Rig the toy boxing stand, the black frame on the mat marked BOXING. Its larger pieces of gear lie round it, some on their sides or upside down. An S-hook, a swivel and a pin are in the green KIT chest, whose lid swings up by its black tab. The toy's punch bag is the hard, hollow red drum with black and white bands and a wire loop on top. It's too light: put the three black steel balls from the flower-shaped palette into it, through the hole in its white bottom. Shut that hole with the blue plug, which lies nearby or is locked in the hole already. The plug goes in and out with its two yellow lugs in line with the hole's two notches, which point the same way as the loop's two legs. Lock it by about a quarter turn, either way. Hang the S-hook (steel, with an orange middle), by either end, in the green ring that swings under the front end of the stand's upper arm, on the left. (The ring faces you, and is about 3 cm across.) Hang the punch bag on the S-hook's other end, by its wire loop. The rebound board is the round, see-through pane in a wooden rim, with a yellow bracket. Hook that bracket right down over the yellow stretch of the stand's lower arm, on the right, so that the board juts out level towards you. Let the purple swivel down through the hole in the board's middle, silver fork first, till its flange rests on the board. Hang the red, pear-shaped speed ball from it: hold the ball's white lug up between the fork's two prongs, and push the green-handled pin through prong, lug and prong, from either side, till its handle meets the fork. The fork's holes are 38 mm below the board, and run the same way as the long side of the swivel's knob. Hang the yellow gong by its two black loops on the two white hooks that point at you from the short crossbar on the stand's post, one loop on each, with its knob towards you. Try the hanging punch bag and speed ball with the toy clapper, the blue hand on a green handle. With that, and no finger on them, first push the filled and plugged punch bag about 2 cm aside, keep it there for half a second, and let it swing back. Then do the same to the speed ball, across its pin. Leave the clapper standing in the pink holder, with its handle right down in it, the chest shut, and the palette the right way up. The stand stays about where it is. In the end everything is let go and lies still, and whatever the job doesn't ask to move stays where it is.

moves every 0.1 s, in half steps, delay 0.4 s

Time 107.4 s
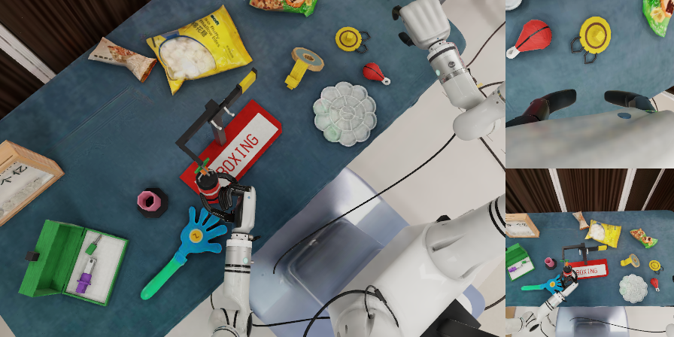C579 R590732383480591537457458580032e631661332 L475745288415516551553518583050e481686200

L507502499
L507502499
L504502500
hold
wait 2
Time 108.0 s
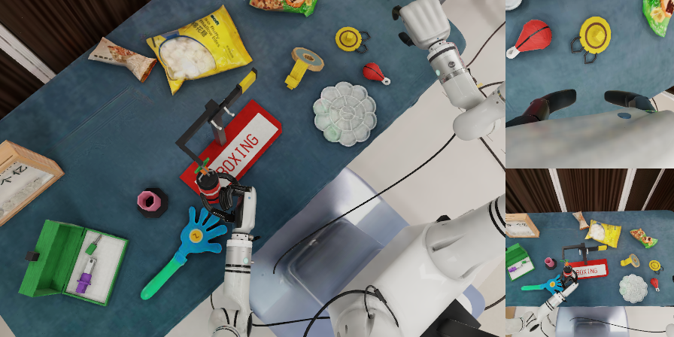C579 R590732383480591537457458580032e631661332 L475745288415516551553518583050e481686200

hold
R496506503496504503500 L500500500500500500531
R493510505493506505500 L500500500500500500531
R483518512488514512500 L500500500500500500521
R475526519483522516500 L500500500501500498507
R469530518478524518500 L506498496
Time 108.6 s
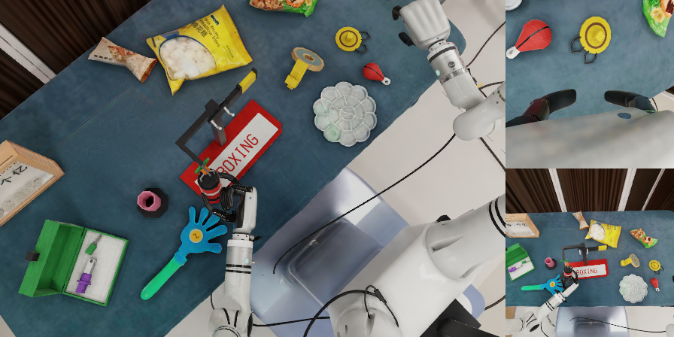C579 R590733383480591537457458580032e631661332 L475745288416516551554518583050e481686200

R472530517478526518500 L512496493
R472528517478526518500 L528492483
R471530515478526518500 L539490474
R473524514481522517500 L524490454
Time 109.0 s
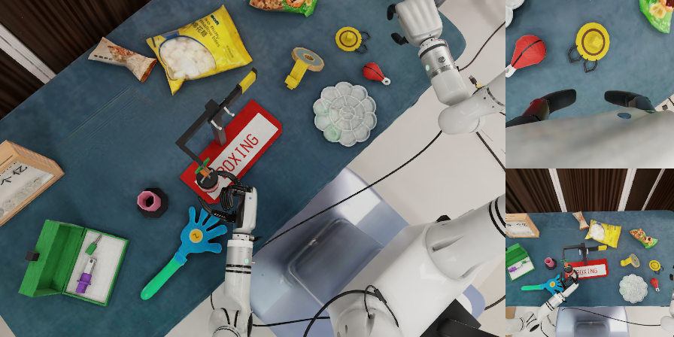C579 R586737386475592530471464589032e628662333 L476746288416517551554518582068e481687200

R477522511481520515500 L504490436501502498500
R481518511485516513500 L495490437
R483514507487514509500 L489492444
R486512506489512508500 L484492450
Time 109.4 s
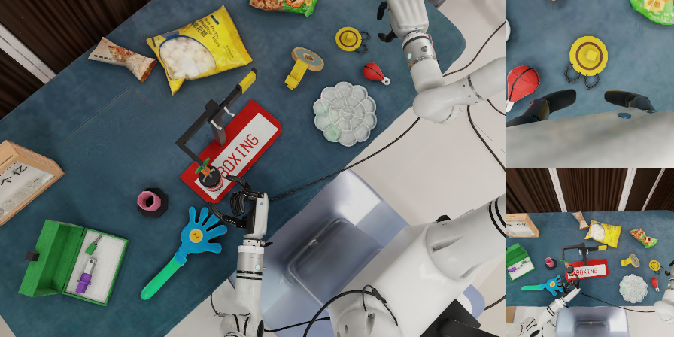C579 R581743389468593520493476597032e624663333 L482745284416516552554518582068e481687197

R484510506491510509500 L483494456499498502500
R489508504492508507500 L486494464
R489506504493506505500 L489496472
R492504503496506505500 L489496477502498501500
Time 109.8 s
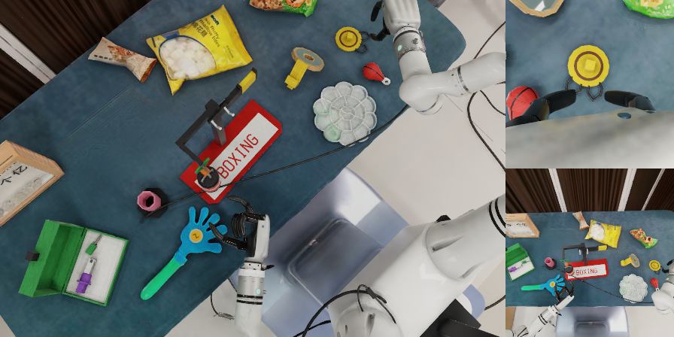C579 R578747391463592515506486599032e621664334 L482743271417517553555517582068e480685190

R493502501 L494496486
R492504503496506505500 L496498494
R490506506493508505500
R487508505490508506500
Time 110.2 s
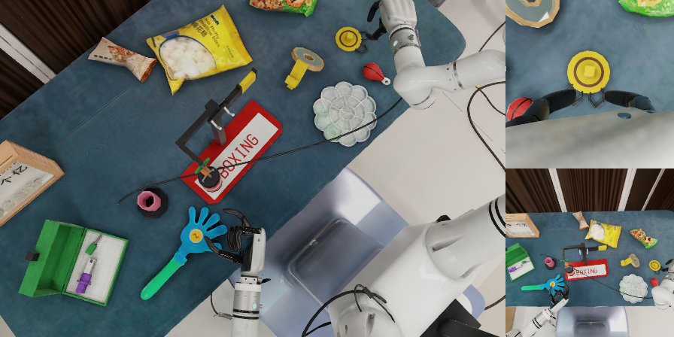C579 R576749392459591512512492599032e620664334 L480743265416516552554518582068e479683186

R487508505489510508500
R487508505492510507500
R490506502496506505500
R494502499
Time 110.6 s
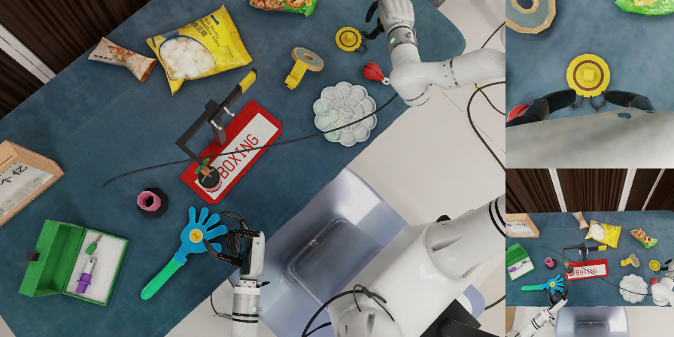C579 R576750393458590511516495599032e619664334 L479743263416516551554518582068e479683185

hold
R496498503
R496498503
hold
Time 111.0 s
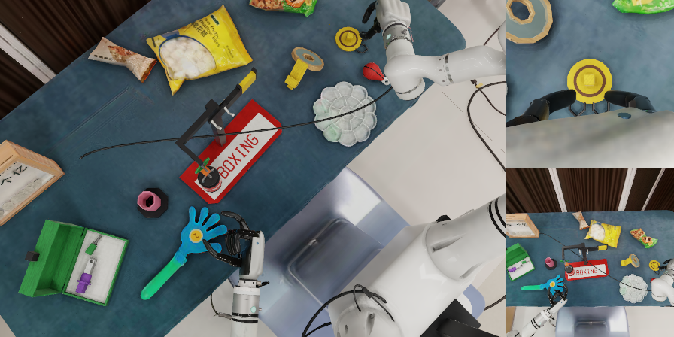C579 R574752393454588509522502597032e617665334 L479742263416516551554518582069e479683185

hold
hold
hold
R497506501
R496514500
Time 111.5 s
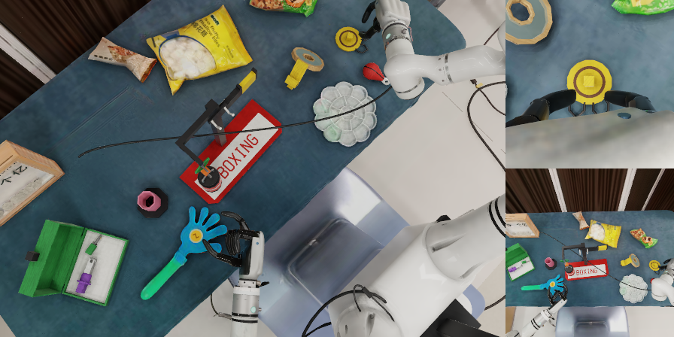C579 R573752393454588509522502597032e617665334 L479742263416516551554518582069e479683185

R487528498
R484540501
R482542500
R483538498
R485530499
R485526499
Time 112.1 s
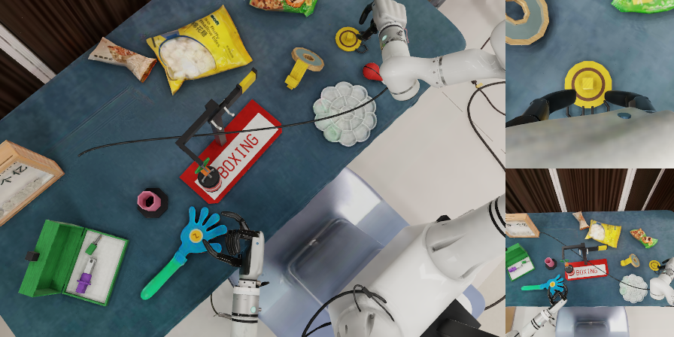C579 R572756394454588509523502597032e614668333 L479742263416516551554518582069e479683185

R491516500
R494510499
R499504502
hold
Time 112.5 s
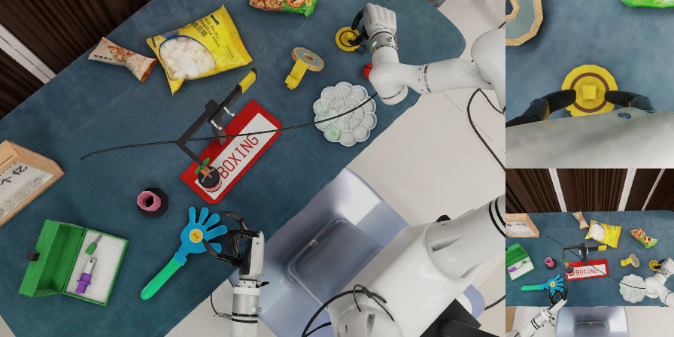C579 R569763394454588509523502597032e610674330 L479742263416516551554518582069e479683185

hold
hold
R500500500500500500464
R500500500500500500464
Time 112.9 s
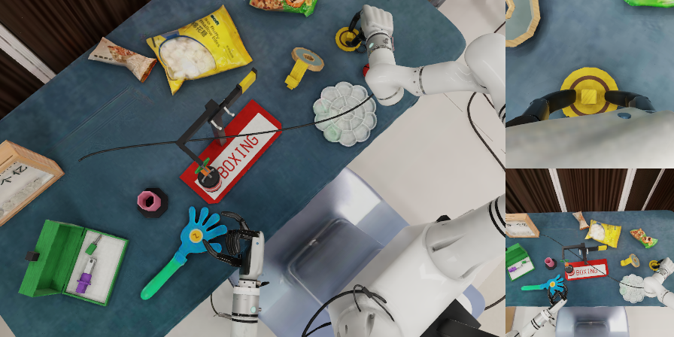C579 R568764394454588509523502597032e608675329 L479742263416516551554518582069e479683185

R500500500500500500490
R500500500500500500490
R500500500500500500490
R500484500
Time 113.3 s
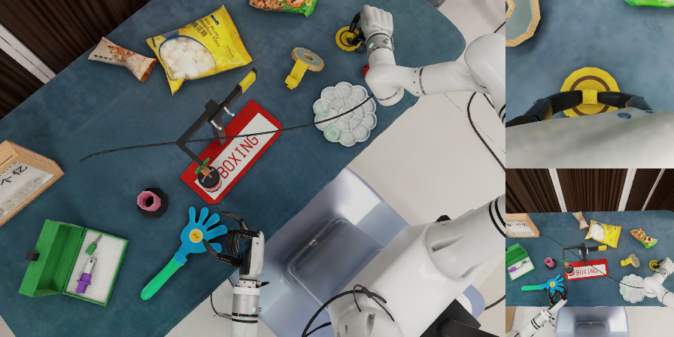C579 R568765394454588509522502597015e609675330 L479742263416516551554518582069e479683185

R500468500
R502444505
R502432505
R502454505
R503484504
hold
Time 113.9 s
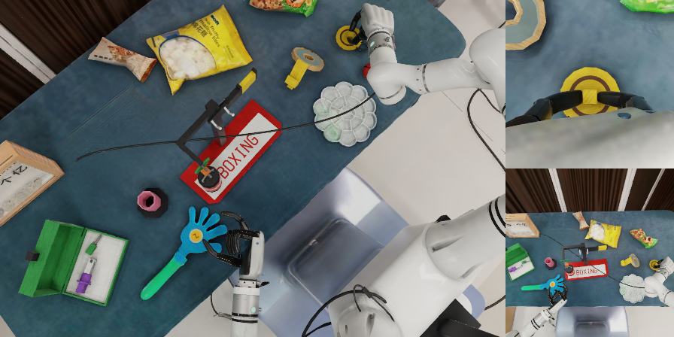C579 R568761394454588508522503598015e610672331 L479742263416516551554518582069e479683185

hold
hold
R495496497503496499490
R490492493504492495490
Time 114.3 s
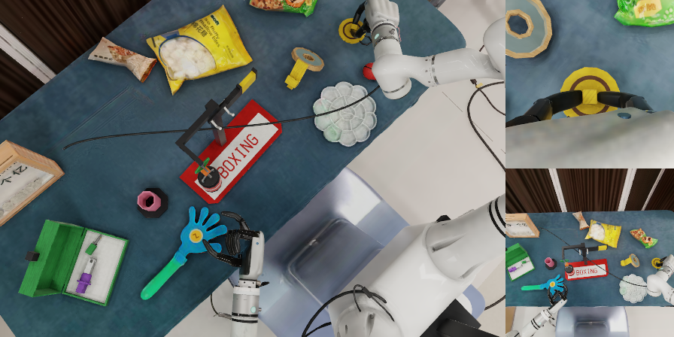C579 R568754394454588509522502597015e612667333 L479742263416516551554518582069e479683185

R477488482511484492490
R465480476516476490490
R458480468519470489490
R459478469519470489490
R460478467519468489490
